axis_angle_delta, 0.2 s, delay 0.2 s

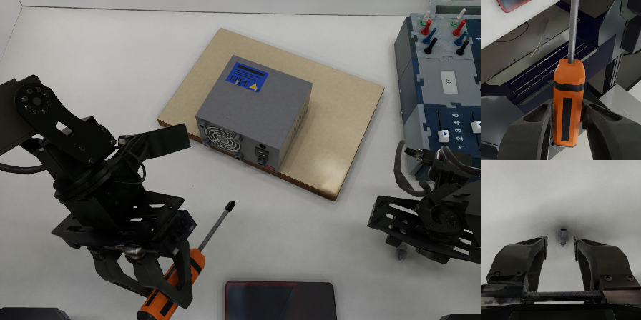R 191 -237 52, 7 -4 -100, -37 -93 1, 29. L 85 80 270, -50 -43 -75, -22 -78 58, 24. Camera 22 -6 677, 44 4 -89, 2 -100 -4

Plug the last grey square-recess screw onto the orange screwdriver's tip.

right position: -0.1 -0.3 -0.3; rotation: 0.00 0.06 -1.00 1.0; gripper: 3.0
left position: 0.0 -0.2 0.1; rotation: -0.70 0.67 0.26 2.2; gripper: 0.0
